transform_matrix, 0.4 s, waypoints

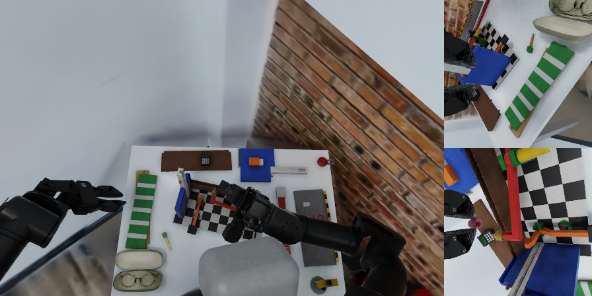R 436 18 134, 54 34 -77, 22 83 52, 13. L 351 350 225, 20 -56 -80, 85 51 -15, 24. Camera 75 47 1248, 41 -1 -91, 1 -100 2
right matrix: -0.811 0.218 0.544 0.436 0.448 0.829 0.336 0.018 -0.377 0.516 -0.769 0.134; gripper: 0.013
left matrix: -0.489 0.849 0.201 0.351 0.650 0.509 -0.564 0.350 -0.581 -0.145 -0.801 0.225; gripper: 0.024

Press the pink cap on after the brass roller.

right matrix: -0.763 0.178 0.622 0.448 0.424 0.864 0.273 0.036 -0.488 0.472 -0.734 0.130; gripper: 0.000
left matrix: -0.489 0.849 0.201 0.351 0.650 0.508 -0.564 0.350 -0.581 -0.145 -0.801 0.225; gripper: 0.025
